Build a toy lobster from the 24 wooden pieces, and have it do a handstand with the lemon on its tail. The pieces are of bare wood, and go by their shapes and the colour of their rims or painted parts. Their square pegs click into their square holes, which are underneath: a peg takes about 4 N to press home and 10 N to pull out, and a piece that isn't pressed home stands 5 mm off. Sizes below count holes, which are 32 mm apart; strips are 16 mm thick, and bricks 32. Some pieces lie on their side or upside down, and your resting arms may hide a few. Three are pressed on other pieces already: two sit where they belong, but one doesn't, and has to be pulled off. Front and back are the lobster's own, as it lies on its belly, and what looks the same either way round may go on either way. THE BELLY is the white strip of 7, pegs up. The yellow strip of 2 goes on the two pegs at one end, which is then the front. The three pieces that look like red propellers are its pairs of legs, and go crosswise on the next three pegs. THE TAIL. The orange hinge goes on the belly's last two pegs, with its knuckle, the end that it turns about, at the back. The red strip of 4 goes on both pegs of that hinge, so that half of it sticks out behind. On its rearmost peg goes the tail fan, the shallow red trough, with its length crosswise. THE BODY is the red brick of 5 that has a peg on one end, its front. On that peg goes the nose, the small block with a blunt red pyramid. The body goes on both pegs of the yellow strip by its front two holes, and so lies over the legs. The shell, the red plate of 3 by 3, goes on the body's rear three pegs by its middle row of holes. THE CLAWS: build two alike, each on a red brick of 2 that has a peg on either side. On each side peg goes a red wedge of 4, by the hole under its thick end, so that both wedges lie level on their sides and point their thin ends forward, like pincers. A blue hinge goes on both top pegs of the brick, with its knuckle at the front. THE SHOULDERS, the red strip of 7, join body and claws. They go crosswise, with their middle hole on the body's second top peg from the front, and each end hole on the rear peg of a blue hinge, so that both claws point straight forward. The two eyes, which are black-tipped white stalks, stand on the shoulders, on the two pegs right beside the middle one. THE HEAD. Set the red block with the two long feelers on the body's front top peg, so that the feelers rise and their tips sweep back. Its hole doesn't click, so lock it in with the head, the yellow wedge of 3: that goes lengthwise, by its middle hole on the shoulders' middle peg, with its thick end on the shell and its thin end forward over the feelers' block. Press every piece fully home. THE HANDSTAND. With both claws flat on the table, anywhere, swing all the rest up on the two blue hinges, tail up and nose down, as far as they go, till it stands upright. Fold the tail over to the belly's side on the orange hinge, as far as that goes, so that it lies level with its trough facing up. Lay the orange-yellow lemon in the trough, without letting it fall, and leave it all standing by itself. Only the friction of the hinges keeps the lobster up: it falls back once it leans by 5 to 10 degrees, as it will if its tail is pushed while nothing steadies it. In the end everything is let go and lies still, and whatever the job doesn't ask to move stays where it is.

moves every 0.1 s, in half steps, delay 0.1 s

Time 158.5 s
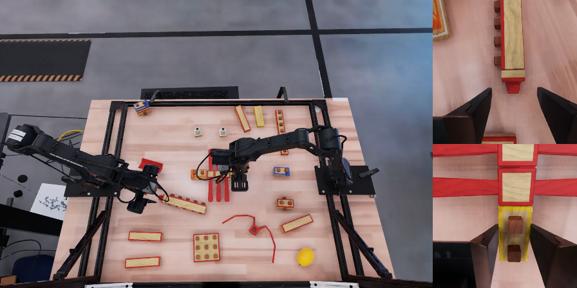C565 R524751332498600499499501600031 L447744308548587487474501404050

R502498499500500500517
hold
hold
hold
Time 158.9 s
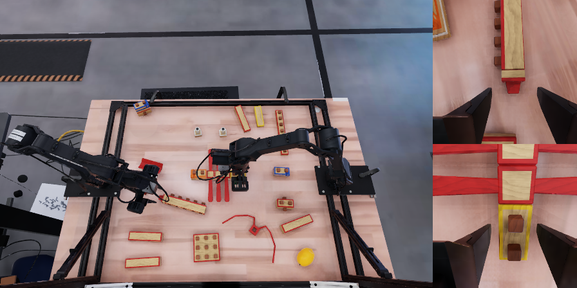C565 R524751332499600499499501600049 L447744308548587487474501404050

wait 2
R500472500
R500446500501496502500
R499440498505484509500
R498450494508472514500
R496464493510466518500
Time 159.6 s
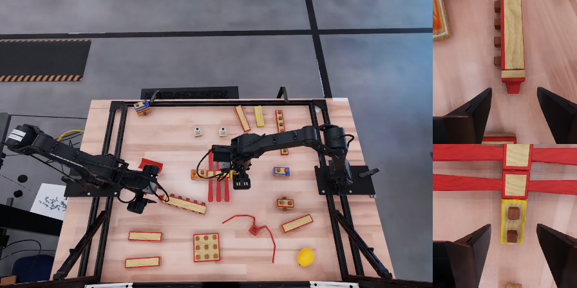C565 R524742332495600500492500600049 L447744308548587487474501404050

R496476495510466518500
R495482497512466517495
R494482495512466517495
R496480493510466518500
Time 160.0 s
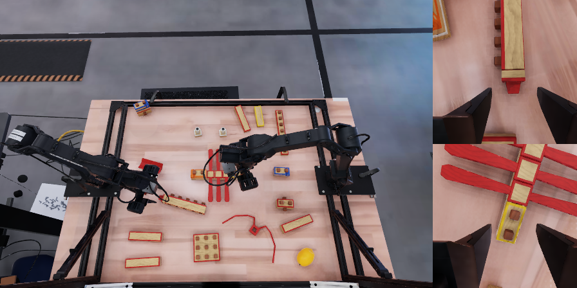C565 R523738331482598504469491595047 L447744308548587488474501404050

R496482495510466518500
R496482493510466520500
R496482495510468520500
R496482495510466518500
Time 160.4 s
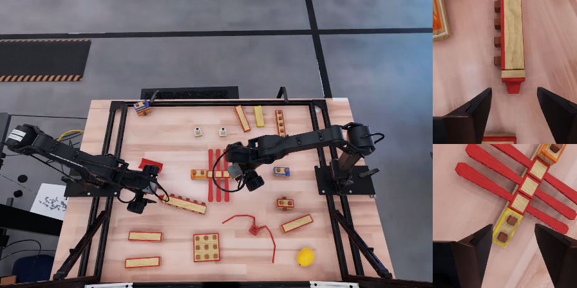C565 R522734330469595504449480584045 L447744308548587488474501404050

R496480495512466517500
R496480493510466518500
R496482493510466518500
R496482493510466518500
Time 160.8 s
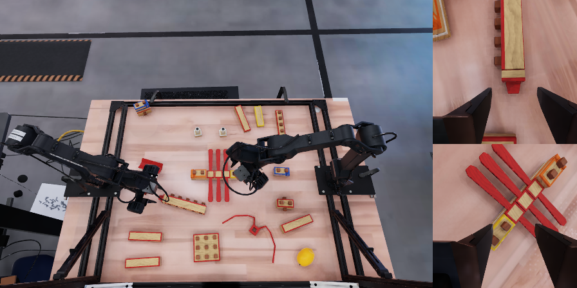C565 R521730328456590501434468568045 L447744308548587488474501404050

R498480492512466517500
R498482492510466518500
R496482493510466518500
R496482493510466518500
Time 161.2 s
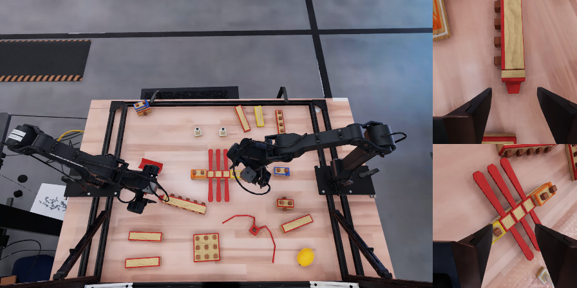C565 R520726327446584494425456549045 L447744308548587488474501404050

R496480493510466520500
R498480492510466520500
R498480494512466517500
R499488496507480510500
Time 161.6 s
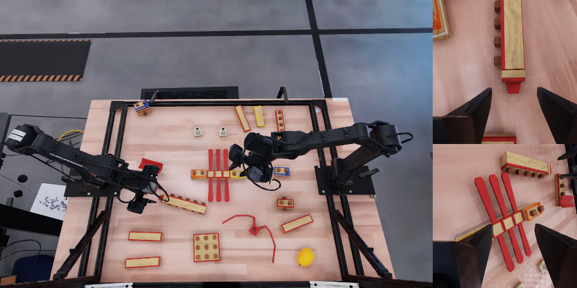C565 R519723325438577485422443528045 L447744308548587488474501404050

R499498498501494504500
hold
hold
hold
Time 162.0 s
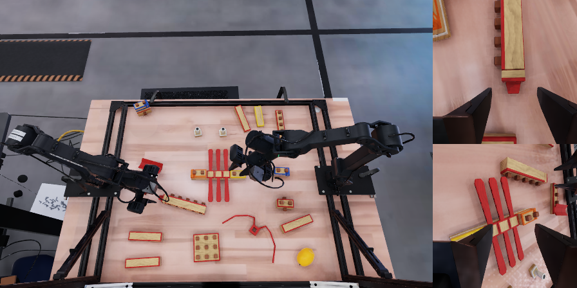C565 R519722325437575482423440522045 L447744308548587488474501404050

hold
L506508498
L511516497498498501500
L515520495
L513520494
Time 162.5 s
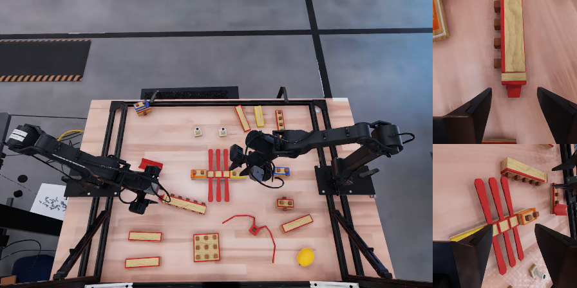C565 R519722325437575482423440522045 L448746307548587488474500403050

L513520496
L511520497
L508514498
L506510498499500498500
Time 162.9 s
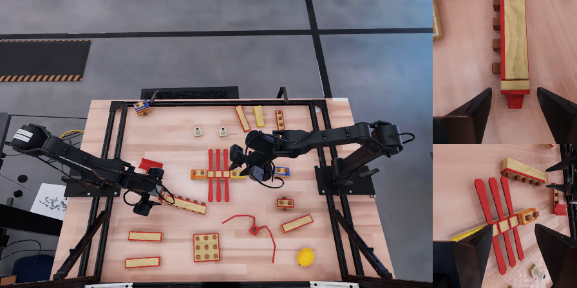C565 R519722325437575482423440522045 L451750307548587487474500403050

L506510498
L506512498
L505508496
L503508497
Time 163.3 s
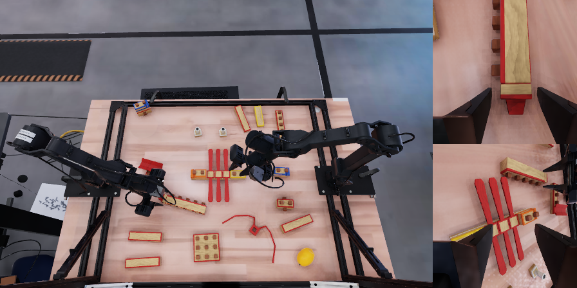C565 R519722325437575482423440522045 L452752306548587487474500403050

L504510499
L504510499
L502506499
hold
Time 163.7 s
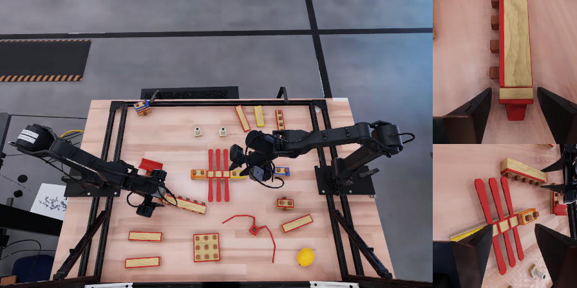C565 R519722325437575482423440522045 L452753306549587487474500403050

L500500500500500500460
L500500500500500500460
L500500500500500500462
L500502500500500500470
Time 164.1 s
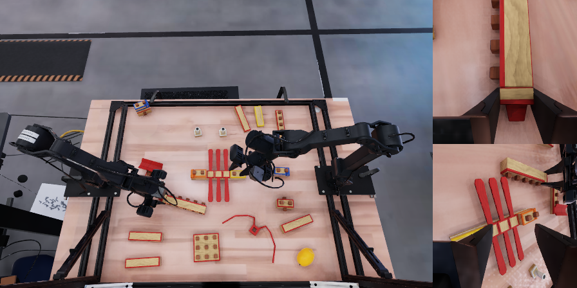C565 R519722325437575482423440522045 L452753306549587487475500403031

L500500500500500500470
L500500500500500500470
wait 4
L502474499
L504448501500504500490
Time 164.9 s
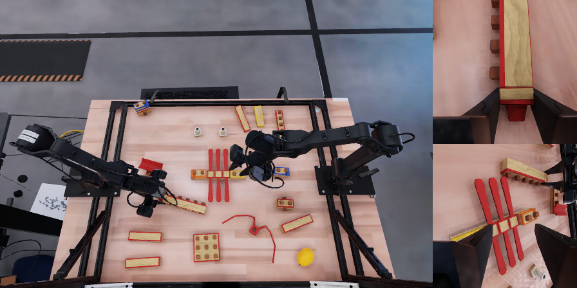C565 R519722325437575482423440522045 L453753306549586487475500403031

L523438508499516496490
L538440516498526494490
L548454519500532492490
L548470519499534490490
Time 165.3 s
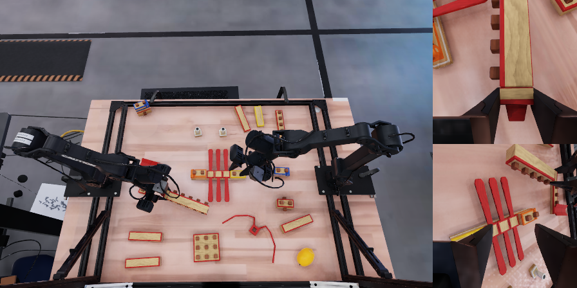C565 R519722325437575482423440522045 L457742308548586481463500407031

L550478520500536487490
L552478520500534485490
L553480522501532483490
L553482522500534481490
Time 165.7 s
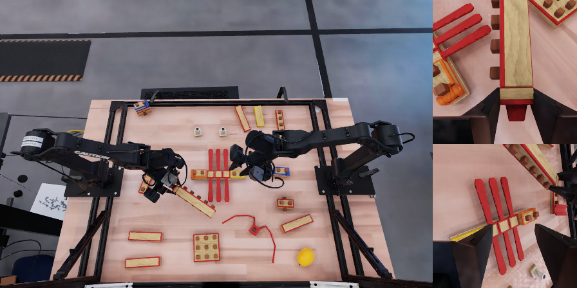C565 R519722325437575482423440522045 L467738312549582469443503418031

L553482522500532479490
L552482520499532477490
L550486520501530475490
L550488520503530474490
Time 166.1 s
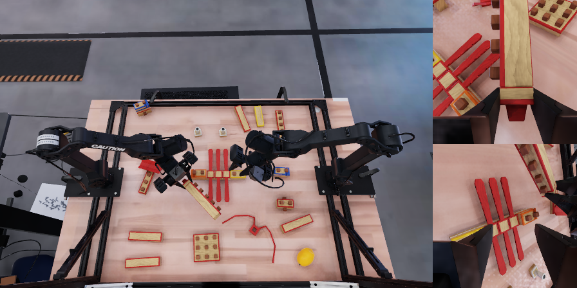C565 R519722325437575482423440522045 L478735316551574457427512433031

L551492522504530474490
L550494520504528472490
L548498521504526472490
L548498521503524470490
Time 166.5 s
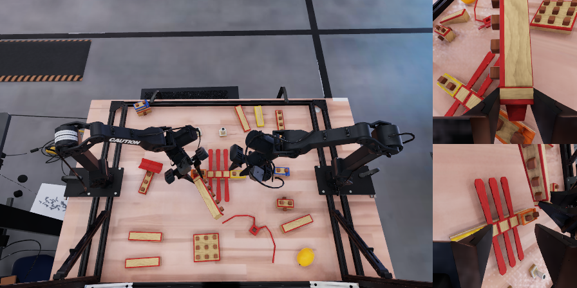C565 R519722325437575482423440522045 L487734320555566448418527449031

L548498521505524469490
L546500520507522469490
L543502518507520469490
L541502519505520469490
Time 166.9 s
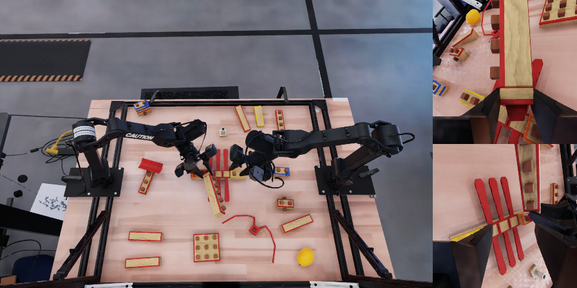C565 R519722325437575482423440522045 L497735324558556441419546463031

L536502514504516474490
L529502512504512478490
L526500509504510480490
L526498511504510480490
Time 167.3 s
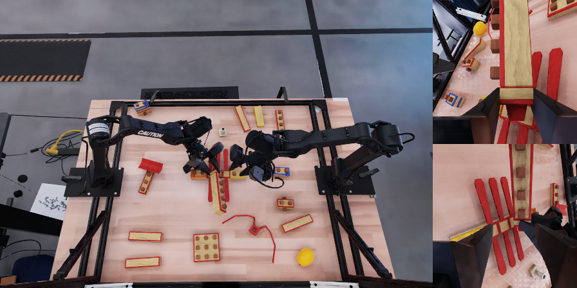C565 R519722325437575482423440522045 L503736327561547436425560473031

L526500511505510482490
L524498509505508482490
L524494509505506484490
L524492509504506486490
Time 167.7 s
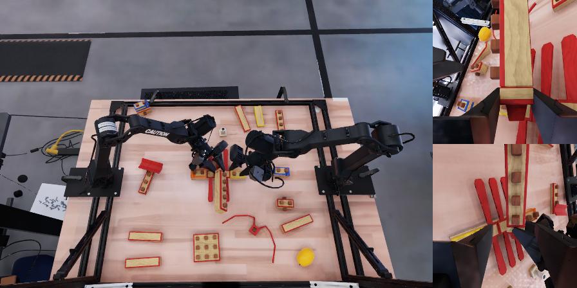C565 R519722325437575482423440522045 L508736329562542434431570479031

L533478511503506491490
L540464513501504491490
L526472509500502494490
L509490503
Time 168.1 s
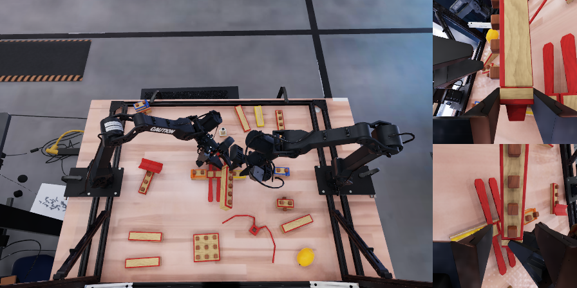C565 R519722325437575482423440522045 L515732331563538432436575482031

hold
hold
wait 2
R495506497
R488510495
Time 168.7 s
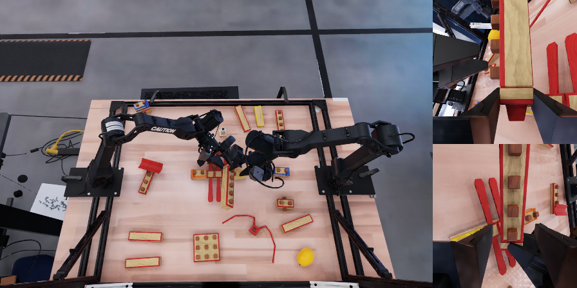C565 R519722325437575482423440522045 L515732331563538432436575482031

R488514495502500499500
R488514495
R491512497
R491510497
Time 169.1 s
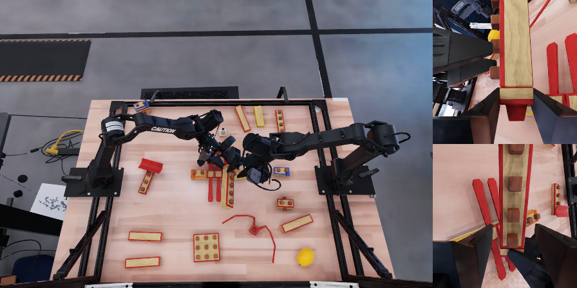C565 R516724324437575483423440522045 L515732331563538432436575482031

R491510497
R491508497501500502500
R493508498
R495510497
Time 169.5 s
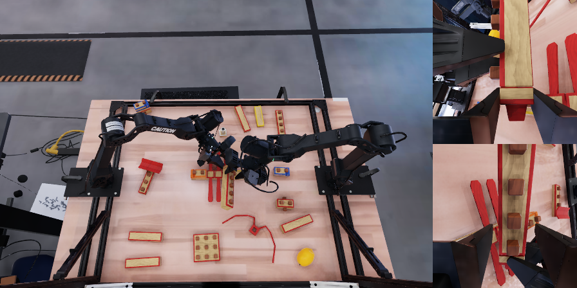C565 R515726323436575483423440522045 L515732331563538432436575482031

R495510497
R495508497
R496506499
R494506500
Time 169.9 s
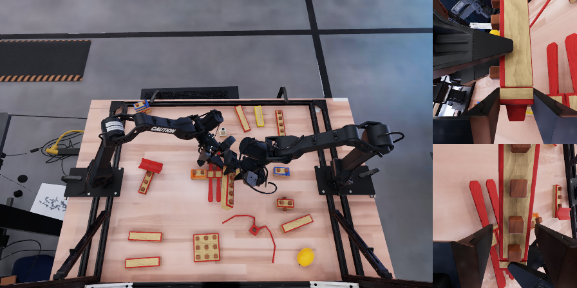C565 R514727323436575483423440521045 L515732331563538432436575482031

R494508500
R496506499
R496504499
R494506500
